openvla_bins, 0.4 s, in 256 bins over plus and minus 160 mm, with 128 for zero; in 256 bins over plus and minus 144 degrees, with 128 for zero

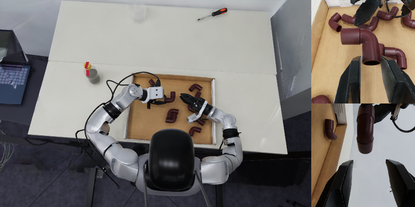R 117 -31 946, -86 -48 17, -6 -23 -97, 38. L 36 -15 946, 79 17 59, -3 97 -24, 22. Camera 1003, 2 -32 -95

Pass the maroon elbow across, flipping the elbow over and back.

128 128 128 128 128 128 118 128 129 128 128 128 128 29
